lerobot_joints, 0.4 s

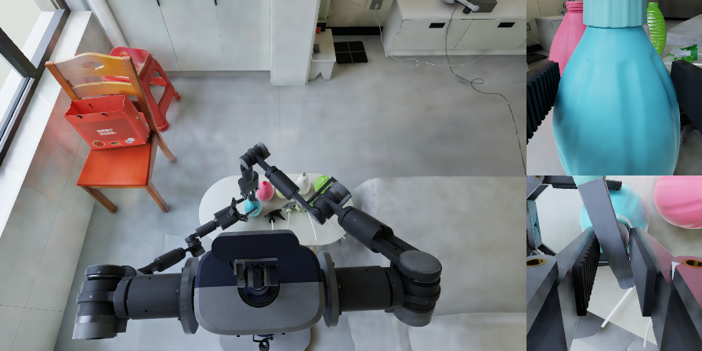R joints -42 113 55 -40 12 91 7, 482 38 175, 2 -1 -100, 54 -84 2, 21. L joints -91 -85 139 -49 16 -41 -16, 483 35 95, 52 -85 -9, -85 -52 0, 70. Camera -91 -18 1497, 46 0 -89, -4 -100 -1
{"right_j1.pos": -41.6, "right_j2.pos": 112.6, "right_j3.pos": 54.5, "right_j4.pos": -40.4, "right_j5.pos": 12.2, "right_j6.pos": 91.0, "right_j7.pos": 7.4, "right_grip.pos": 28, "left_j1.pos": -91.3, "left_j2.pos": -84.7, "left_j3.pos": 138.7, "left_j4.pos": -49.1, "left_j5.pos": 16.3, "left_j6.pos": -41.1, "left_j7.pos": -15.7, "left_grip.pos": 93}

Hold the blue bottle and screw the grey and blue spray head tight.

{"right_j1.pos": -41.1, "right_j2.pos": 112.2, "right_j3.pos": 54.4, "right_j4.pos": -44.8, "right_j5.pos": 12.8, "right_j6.pos": 95.6, "right_j7.pos": 8.5, "right_grip.pos": 63, "left_j1.pos": -91.2, "left_j2.pos": -84.8, "left_j3.pos": 138.4, "left_j4.pos": -49.1, "left_j5.pos": 16.2, "left_j6.pos": -40.8, "left_j7.pos": -15.6, "left_grip.pos": 63}
